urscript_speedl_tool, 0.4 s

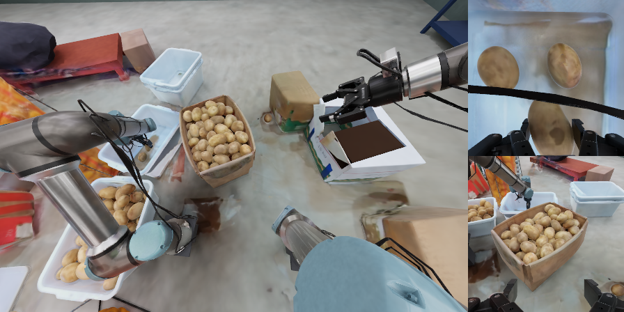R 274 342 336, -66 71 26, 36 0 93, 87. L -675 855 528, 0 100 0, -94 0 35, 58. Camera 941, -3 89 45, 100 4 0

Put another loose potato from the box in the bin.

speedl(in_tool([0.000, 0.000, 0.000, 0.00, 0.00, 0.00]), a=5) # right
rq_move(3) # right
speedl(in_tool([-0.001, 0.001, 0.017, 0.00, 0.00, 0.00]), a=5) # left
rq_move(204) # left
